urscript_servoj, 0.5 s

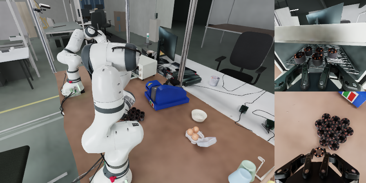R joints 72 9 -19 -156 -62 179 77, 205 -153 44, 22 17 -96, 63 -78 0, 42. L joints 33 43 -39 -124 157 117 -147, 706 532 84, 91 30 -29, 31 -95 0, 56. Camera -126 -927 853, 43 71 -55, 86 -52 0
servoj([1.2548, 0.1493, -0.3361, -2.7162, -1.0784, 3.1167, 1.3359]) # right
rq_move(132) # right
servoj([0.5804, 0.7563, -0.6769, -2.1657, 2.7386, 2.0386, -2.5644]) # left
rq_move(93) # left

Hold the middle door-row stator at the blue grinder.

servoj([1.2557, 0.1542, -0.3398, -2.7122, -1.1188, 3.1228, 1.3807]) # right
rq_move(249) # right
servoj([0.5804, 0.7560, -0.6769, -2.1657, 2.7368, 2.0386, -2.5644]) # left
